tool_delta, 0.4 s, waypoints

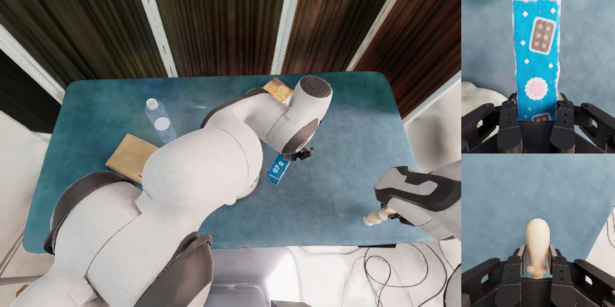R 494 807 159, 0 100 -3, 41 -2 -91, 27. L 174 751 336, 0 100 -3, 84 -2 -54, 39. Camera 869, -2 91 41, 100 2 0

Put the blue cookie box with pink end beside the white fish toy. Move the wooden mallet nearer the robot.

R508495528503501502473 L502503557501503494499
